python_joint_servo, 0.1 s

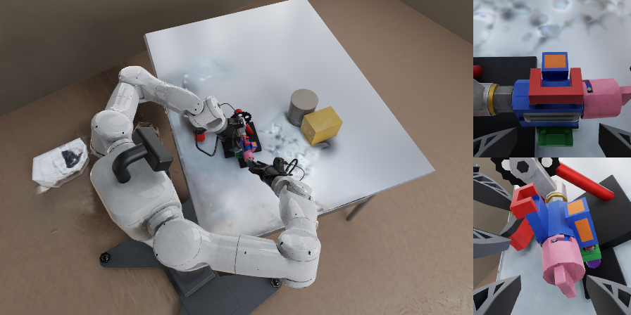R joints 6 -44 -44 -93 111 6 38, 402 -8 131, 4 91 -40, 71 -31 -63, 50. L joints -155 37 160 -127 -139 41 76, 397 95 158, 41 -17 -90, -39 -92 0, 69. Camera -6 -449 1199, 30 41 -86, 81 -59 0
right.servo_j([0.110, -0.769, -0.764, -1.631, 1.930, 0.107, 0.662])
right.gripper.move(0.050)
left.servo_j([-2.710, 0.641, 2.797, -2.214, -2.426, 0.724, 1.332])
left.gripper.move(0.069)

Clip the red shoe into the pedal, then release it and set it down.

right.gripper.move(0.051)
left.servo_j([-2.803, 0.587, 2.750, -2.298, -2.603, 0.712, 1.419])
left.gripper.move(0.070)
